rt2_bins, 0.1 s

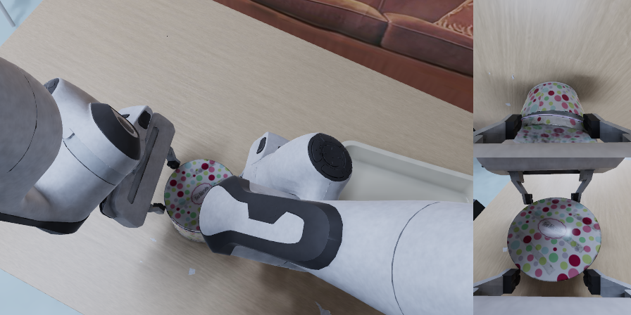R 427 99 84, -9 42 -90, 98 20 -1, 77. L 399 230 86, 11 -51 -85, 98 22 -1, 77. Camera 173 -25 873, 38 19 -90, 44 -90 0

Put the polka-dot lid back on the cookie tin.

0 129 121 127 127 128 127 0 126 134 127 130 128 129 0
